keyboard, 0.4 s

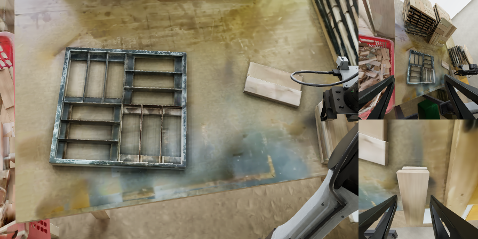R 446 785 351, -1 100 -2, 100 1 1, 65. L -314 499 271, 32 62 72, 87 -50 4, 98. Camera 852, 8 92 39, 100 -8 0

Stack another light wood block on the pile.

R> a2 r40 q1
